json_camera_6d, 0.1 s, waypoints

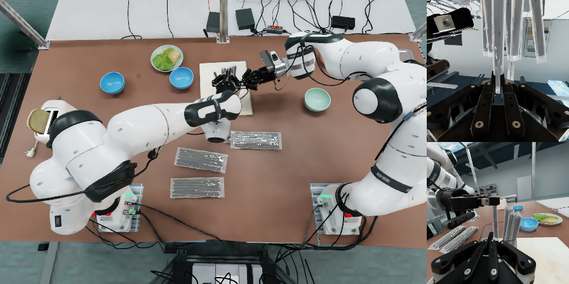R 118 -279 995, -94 30 14, -20 -85 49, 0. L 69 -316 922, 17 -89 43, -99 -13 12, 9. Camera 1051, -3 -31 -95
{"right": {"position": [0.118, -0.279, 0.995], "rotation": [-0.266, -0.429, -0.863, -0.200, -0.851, 0.485], "gripper": 0.000}, "left": {"position": [0.069, -0.316, 0.922], "rotation": [0.048, 0.443, 0.895, -0.985, -0.127, 0.116], "gripper": 0.009}}

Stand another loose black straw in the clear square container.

{"right": {"position": [0.120, -0.272, 1.009], "rotation": [-0.273, -0.426, -0.862, -0.207, -0.849, 0.485], "gripper": 0.000}, "left": {"position": [0.068, -0.313, 0.945], "rotation": [0.073, 0.448, 0.891, -0.986, -0.102, 0.133], "gripper": 0.000}}
